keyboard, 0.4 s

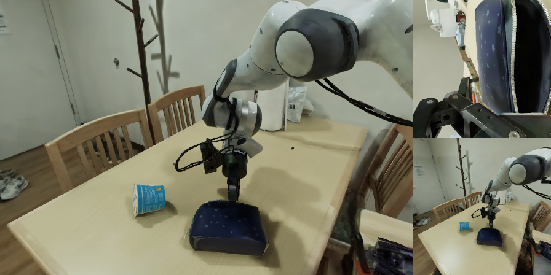R 60 473 499, -12 37 -92, 7 93 37, 88. Camera 538, -1 46 89, 100 2 0

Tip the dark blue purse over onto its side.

-
